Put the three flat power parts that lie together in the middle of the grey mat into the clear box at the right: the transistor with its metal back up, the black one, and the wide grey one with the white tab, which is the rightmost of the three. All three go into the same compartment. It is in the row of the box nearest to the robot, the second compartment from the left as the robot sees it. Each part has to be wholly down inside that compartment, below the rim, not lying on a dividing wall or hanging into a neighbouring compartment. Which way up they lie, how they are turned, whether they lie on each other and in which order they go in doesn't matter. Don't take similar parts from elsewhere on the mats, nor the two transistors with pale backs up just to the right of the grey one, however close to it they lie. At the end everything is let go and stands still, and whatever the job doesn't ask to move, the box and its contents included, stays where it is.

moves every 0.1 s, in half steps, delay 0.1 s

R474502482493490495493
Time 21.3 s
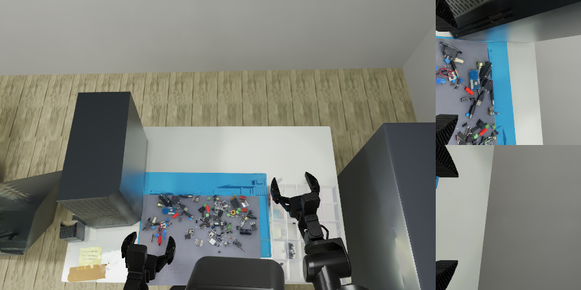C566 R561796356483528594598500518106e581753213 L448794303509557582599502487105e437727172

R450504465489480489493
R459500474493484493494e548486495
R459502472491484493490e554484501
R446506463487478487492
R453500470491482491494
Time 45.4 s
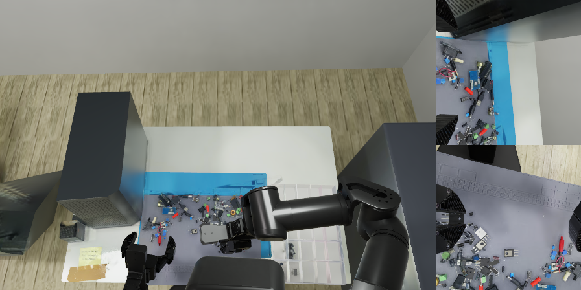C566 R505801293469595496487500599015e596715294 L448794303509557582599502487105e437727172

R556488480
R568490477
R543492484
R545494484500504498500
R558492480500506496500e546474473
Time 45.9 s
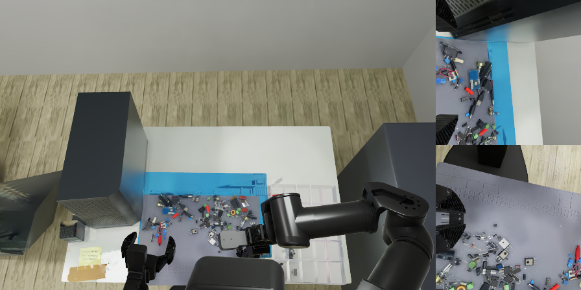C566 R517799289469595496487500599015e608710289 L448794303509557582599502487105e437727172

R570492477499508494500e553470467
R543494488
R543496484500504498500
R558494480502506498500
R570494475500508496500
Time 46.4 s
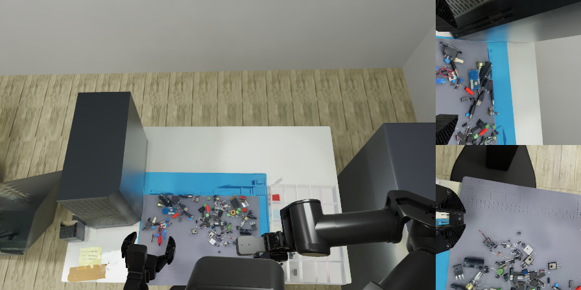C566 R531798284472596498493500600015e619705281 L448794303509557582599502487105e437727172

R542496482500504496500
R543496484500504496500
R558494480500508496500
R570494475500510496500
R543496484
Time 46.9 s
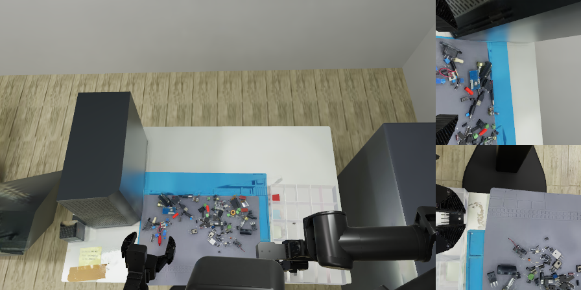C566 R546797279476597500499500600015e629699269 L448794303509557582599502487105e437727172

R544504482500506496500
R556510480500508496500
R556512474498508496500
R534530481
R517542488
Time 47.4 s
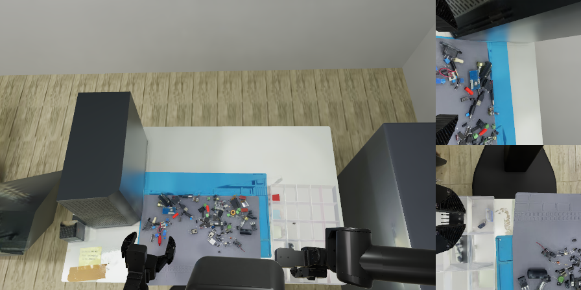C566 R559799276479598502505499600015e636694255 L448794303509557582599502487105e437727172

R513536489
R505532491
R500530496
R500528498
R500518498
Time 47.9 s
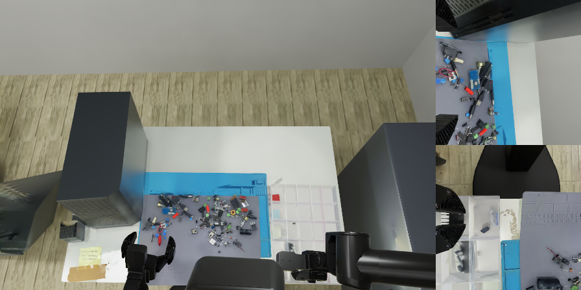C566 R561807274479598501505500600015e636696255 L448794303509557582599502487105e437727172

R500514498
R500514500
R500516500
R500516498
R500516498
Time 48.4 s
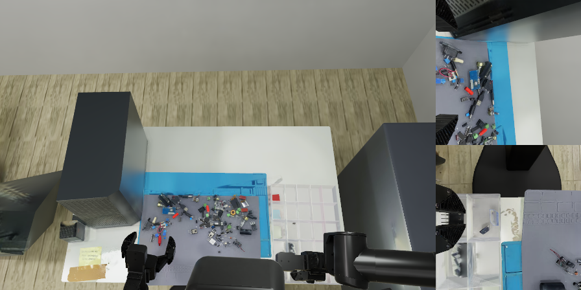C566 R561811274479598501505500600015e635698257 L448794303509557582599502487105e437727172

R500514498
R500508500500498500514
R500502500500498500505
hold
hold
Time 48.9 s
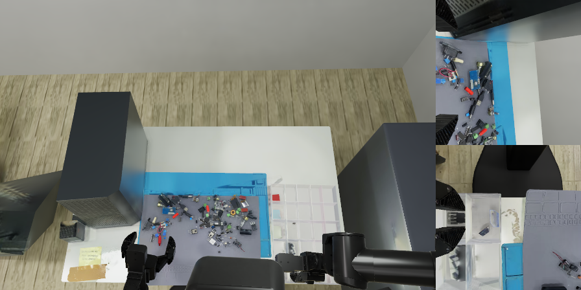C566 R561813274479598501504500600021e635699257 L448794303509557582599502487105e437727172

hold
hold
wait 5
R500464500
R500428500
R470420517
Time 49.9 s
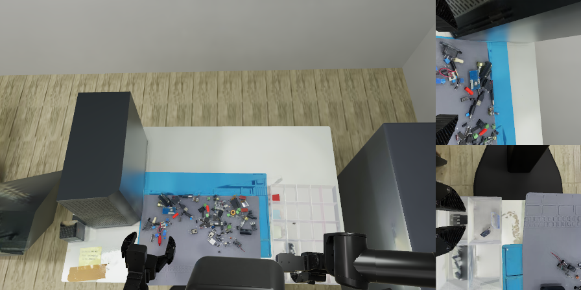C566 R561808273479598500504501600020e634698258 L448794303509557582599502487105e437727172

R443428530502498500500
R430460541506494501500
R430490543506494501500
R433506531500494500500
R456504522
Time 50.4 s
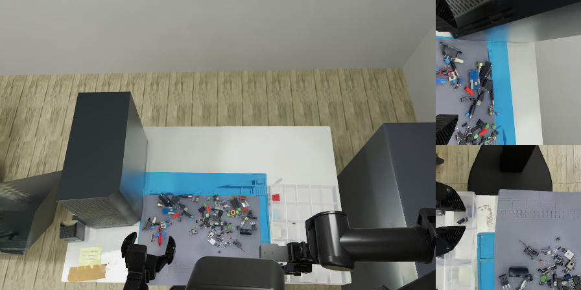C566 R547798279479598500501501600020e628700271 L448794303509557582599502487105e437727172

R456504522
R444508524500498500500
R431506531
R458504518500498500500
R458504520502496500505
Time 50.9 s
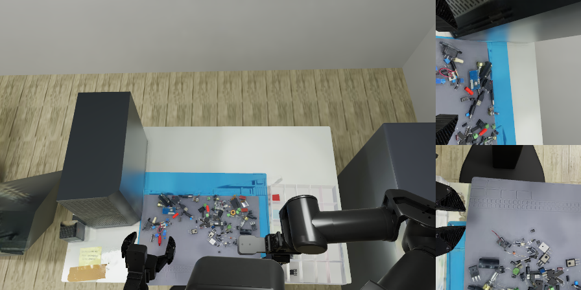C566 R533799285479598499499500600020e615707284 L448794303509557582599502487105e437727172

R444508524500496500505e442504548
R430506527e433500553
R462504524
R460504522502496500500
R444508524
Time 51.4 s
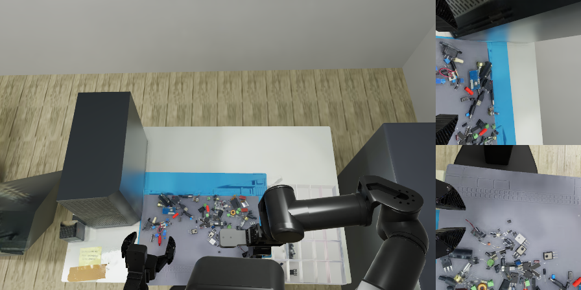C566 R521801290479598499496500600024e602709294 L448794303509557582599502487105e437727172

R432506527500496500500
R458504518e455484529
R458504520e455478529
R449508529502496498500
R435506531
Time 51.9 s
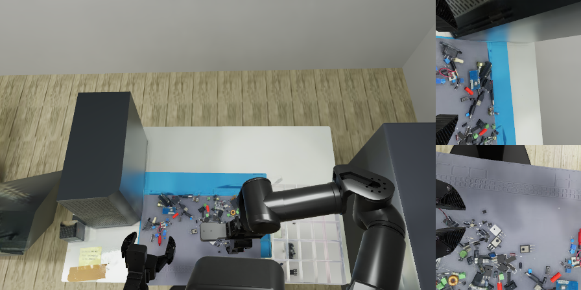C566 R507802295479598498493501600024e589708301 L448794303509557582599502487105e437727172

R460504520
R458504520500498500506
R444508526500496500506
R432508529
R460506518
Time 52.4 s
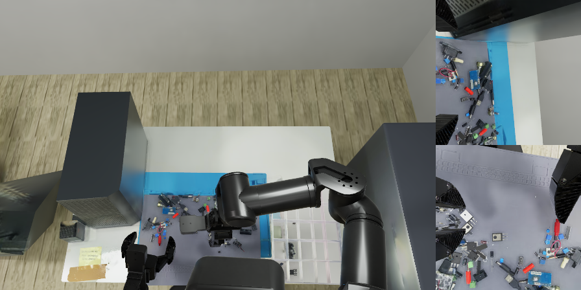C566 R491804302479598497490500599029e573708304 L448794303509557582599502487105e437727172

R463516516500498500500
R458528518
R458528518500498500500
R467524513
R481516508
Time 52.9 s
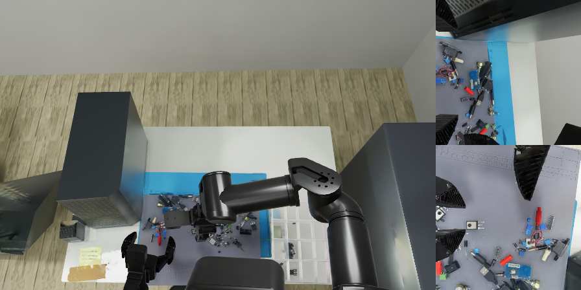C566 R482808306479598497488500599030e563709305 L448794303509557582599502487105e437727172

R488516503500500498494
R490520505500500500494
R490520503500500500495e491524491
R494516501e493524489
R489514495
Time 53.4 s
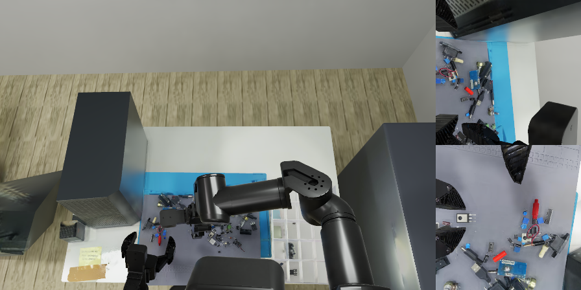C566 R479813308479598498487499599024e559711304 L448794303509557582599502487105e437727172

R490512501
R492514503
R494512501
R498508498
R500504498e503512494
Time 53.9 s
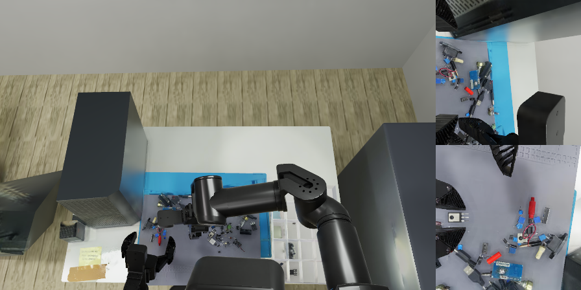C566 R476815308479598498488500599024e557713303 L448794303509557582599502487105e437727172

Re504512496
R499500494
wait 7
R500506500
R500510500
R500512500
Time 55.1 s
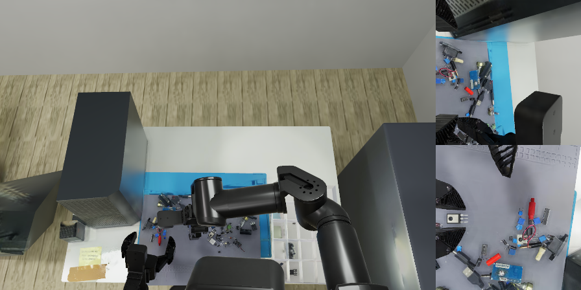C566 R476816308479598497488500599024e557715302 L448794303509557582599502487105e437727172

R500510500
R500510498
R500510500e501516492
R498506500e501516492
R500502496
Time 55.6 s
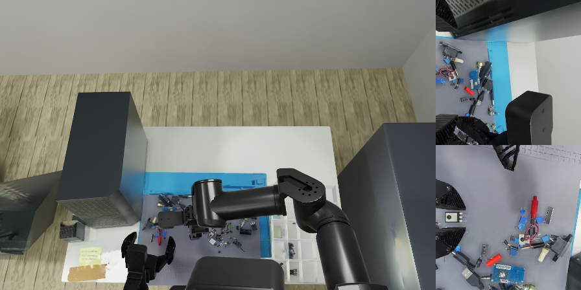C566 R476818308479598498488500599024e557717301 L448794303509557582599502487105e437727172

R500500498500500500494
R500500500500498500494
R498500500500498500488
R500500502500500500489
R500500502500500500491
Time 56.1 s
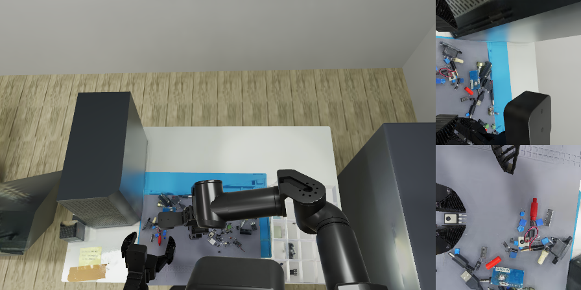C566 R476818307479598497487500599016e557717300 L448794303509557582599502487105e437727172

R500500502500500500493
R500500502500500500495
R500500502500500500495
R502474502500500500504
R504448502
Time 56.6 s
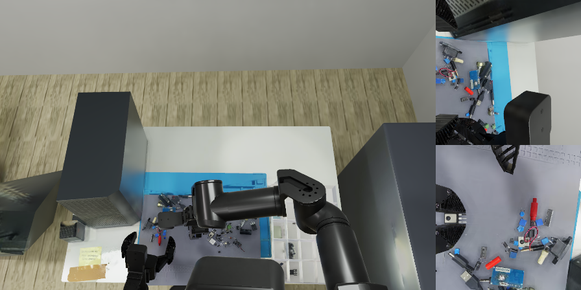C566 R477818307480598497487501599015e557717301 L448794303509557582599502487105e437727172

R502442502
R508450499
R506472499
R500490502
hold
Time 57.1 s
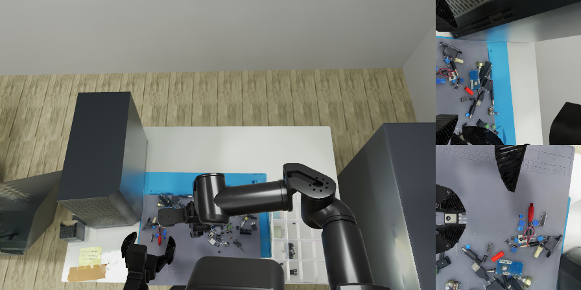C566 R478808307479598497487501599015e561713303 L448794303509557582599502487105e437727172

hold
R527494489
R554488479
R552488479
R550488477
R558486474
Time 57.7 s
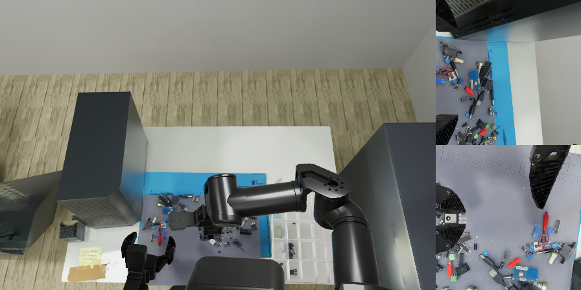C566 R488806304479598497487500599015e570713303 L448794303509557582599502487105e437727172

R566486471e564482498
R538490480e538476502
R541490488
R556488480
R570488475
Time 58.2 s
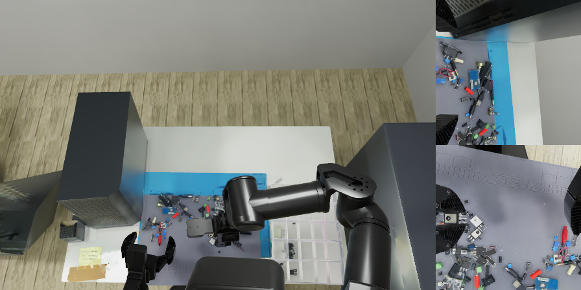C566 R501803298479598497487500599015e583710302 L448794303509557582599502487105e437727172

R542492482
R542492482e538472496
R556490476e551466491
R570488479
R543492484
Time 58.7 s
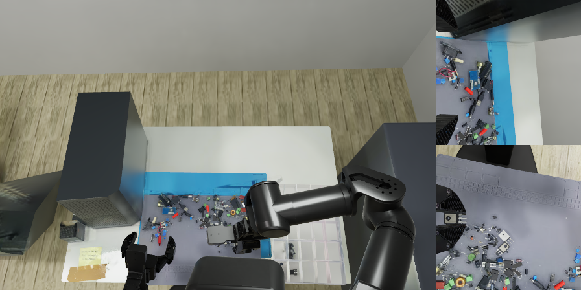C566 R515800292479598497487501599015e596705298 L448794303509557582599502487105e437727172

R541494484500504500500
R556492476500506500500
R568492471500508500500
R540496482
R543496484500504500500e540478474
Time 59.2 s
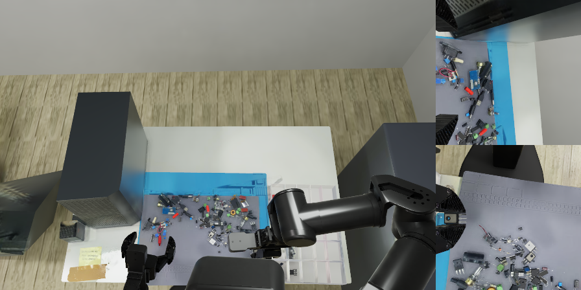C566 R529798287479598498492500600015e610702291 L448794303509557582599502487105e437727172

R556494478500506500500e554472461
R570494473500508500500
R542496480
R542496478500504500500
R556494476500506500500
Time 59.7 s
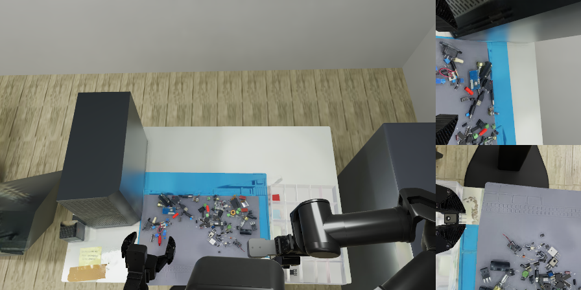C566 R542797282479598500497500600015e622697280 L448794303509557582599502487105e437727172

R567494467498508498500
R542496480
R540504480500506500500
R554512477500508502500
R553512469496508500500
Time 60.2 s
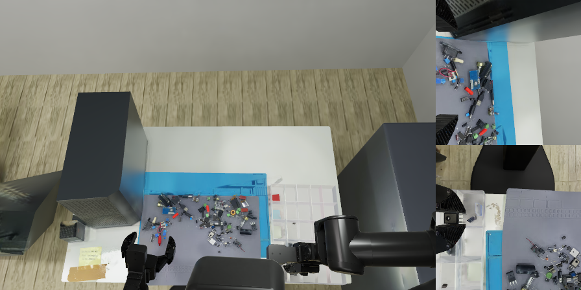C566 R555797278479598502502499600015e632693265 L448794303509557582599502487105e437727172

R532530477
R515544490
R511538489
R505530491
R502530498
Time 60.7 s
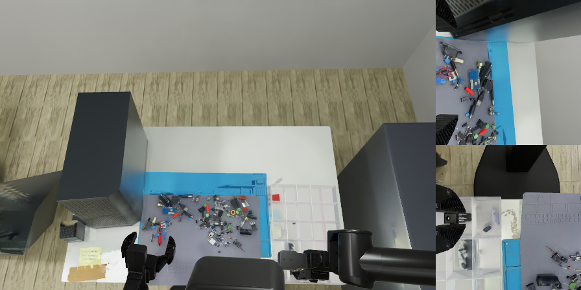C566 R561804274479598501505500600015e636693256 L448794303509557582599502487105e437727172

R502528498
R500518498
R500514498
R500514498
R500516498
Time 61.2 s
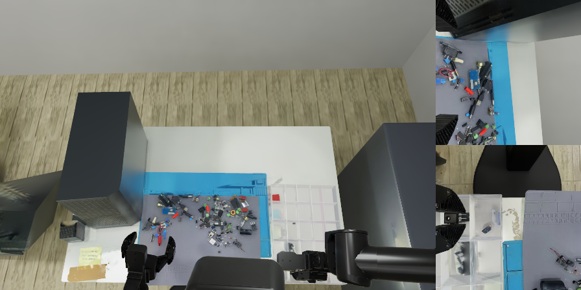C566 R562809274479598501505500600015e635695258 L448794303509557582599502487105e437727172

R500516498
R500516498
R500514498
R500508498500498500514
R500502498500498500505
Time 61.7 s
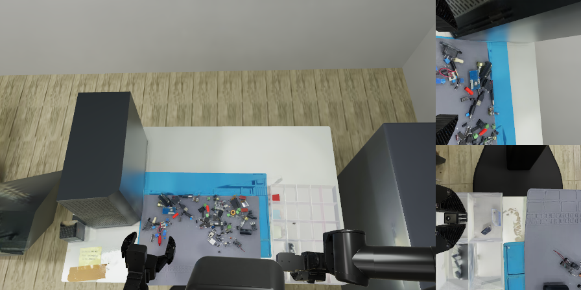C566 R562813274479598501505500600016e634696260 L448794303509557582599502487105e437727172

hold
hold
hold
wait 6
R500470500
R500438500
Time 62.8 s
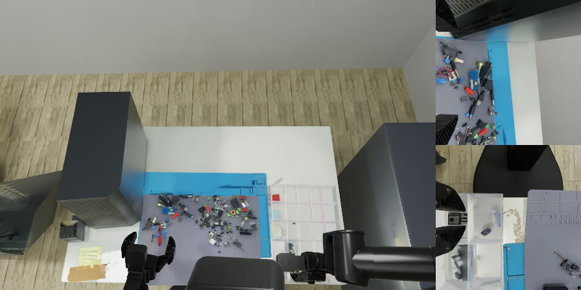C566 R562812274479598500504501600020e634696259 L448794303509557582599502487105e437727172

R504424522502502500505
R510424539502502502505
R510452541504500502511
R509482531504502500509
R506494520502502500506
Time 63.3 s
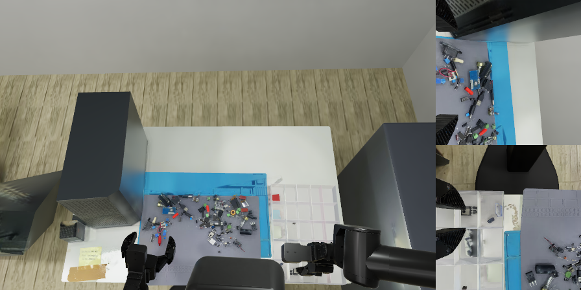C566 R563797279479598500504500600028e638690252 L448794303509557582599502487105e437727172

R506496518
R508496515
R508496517
R506496516
R503498512
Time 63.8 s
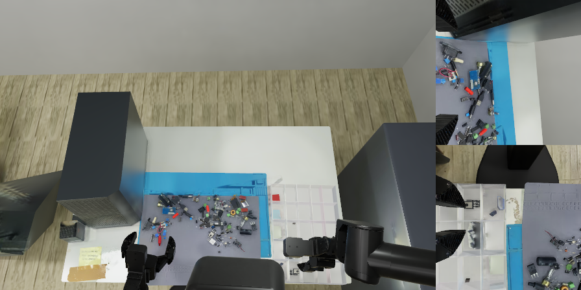C566 R564796282479598501504500600031e638689251 L448794303509557582599502487105e437727172

R503498506
hold
hold
hold
hold
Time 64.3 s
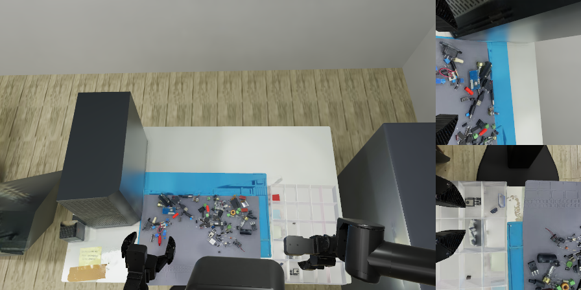C566 R565796283479598501505500600031e638689251 L448794303509557582599502487105e437727172

hold
hold
hold
hold
hold
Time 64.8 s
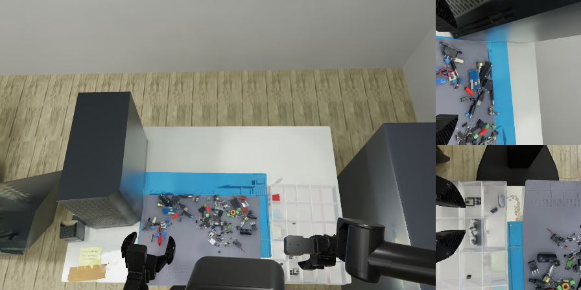C566 R565796283479598501505500600031e638689251 L448794303509557582599502487105e437727172

hold
hold
hold
hold
hold
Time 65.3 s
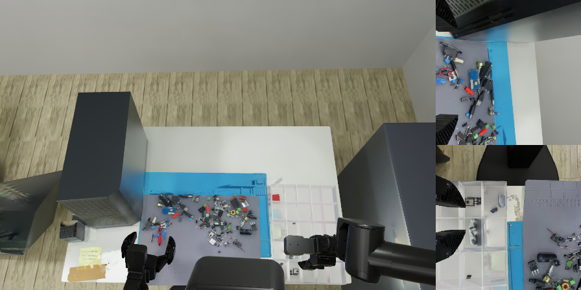C566 R565796283479598501505500600031e638689251 L448794303509557582599502487105e437727172

done
